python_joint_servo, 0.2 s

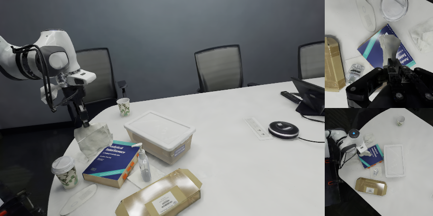R joints -6 8 18 -138 -9 147 43, 484 105 269, 0 -1 -100, 43 90 -1, 9. Camera 124 -536 636, 72 52 -45, 54 -84 -10
arm.servo_j([-0.105, 0.145, 0.308, -2.414, -0.158, 2.565, 0.754])
arm.gripper.move(0.009)

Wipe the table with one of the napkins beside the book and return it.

arm.servo_j([-0.005, 0.350, 0.307, -2.162, -0.226, 2.496, 0.931])
arm.gripper.move(0.000)
